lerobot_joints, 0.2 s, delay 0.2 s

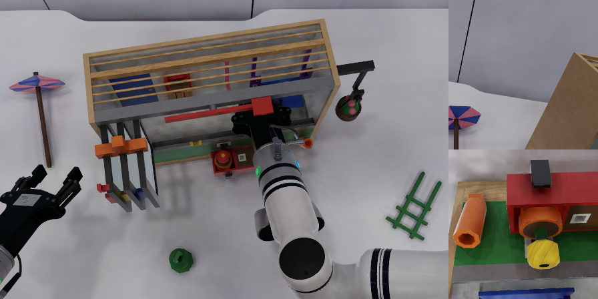R joints 47 112 18 77 -24 -65 108, 470 -45 124, 86 13 -50, -15 99 0, 6. L joints -35 -62 22 -117 63 71 19, 330 238 190, 81 -31 -50, -16 -93 33, 53. Camera 156 4 868, 30 0 -96, -1 -100 0
{"right_j1.pos": 47.0, "right_j2.pos": 111.9, "right_j3.pos": 18.3, "right_j4.pos": 76.6, "right_j5.pos": -24.2, "right_j6.pos": -65.0, "right_j7.pos": 107.5, "right_grip.pos": 11, "left_j1.pos": -35.0, "left_j2.pos": -61.7, "left_j3.pos": 21.7, "left_j4.pos": -117.1, "left_j5.pos": 62.7, "left_j6.pos": 70.9, "left_j7.pos": 19.0, "left_grip.pos": 98}

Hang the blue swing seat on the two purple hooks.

{"right_j1.pos": 46.6, "right_j2.pos": 113.0, "right_j3.pos": 17.8, "right_j4.pos": 74.3, "right_j5.pos": -25.0, "right_j6.pos": -63.8, "right_j7.pos": 108.7, "right_grip.pos": 0, "left_j1.pos": -35.0, "left_j2.pos": -61.7, "left_j3.pos": 21.7, "left_j4.pos": -117.1, "left_j5.pos": 62.7, "left_j6.pos": 70.9, "left_j7.pos": 19.0, "left_grip.pos": 99}
